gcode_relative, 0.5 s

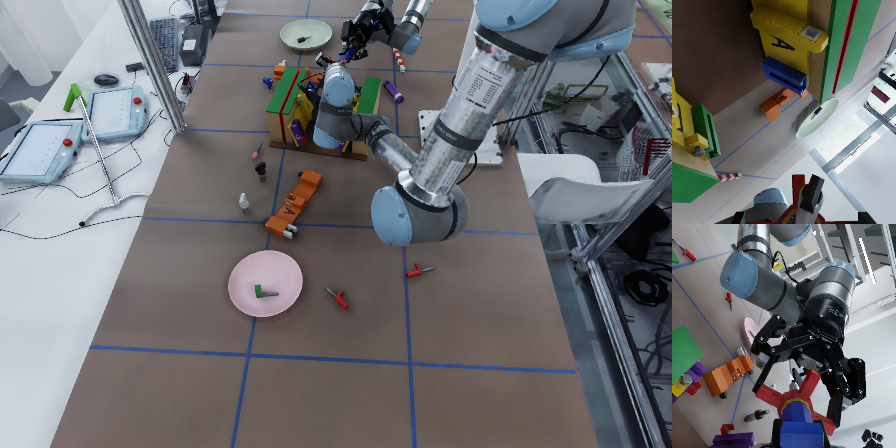R 397 -78 266, 39 91 -17, 47 -4 88, 26. L 423 -23 254, 5 -90 -42, 77 -23 59, 83. Camera 377 1112 1026, 3 -58 -82, -100 -4 0

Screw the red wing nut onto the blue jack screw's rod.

T1 G91 G1 X0.2 Y0.0 Z-0.2 A21.8 B46.5 C0.3 S0.0
T2 G91 G1 X-0.2 Y0.3 Z-0.1 A0.0 B0.0 C0.0 S43.8
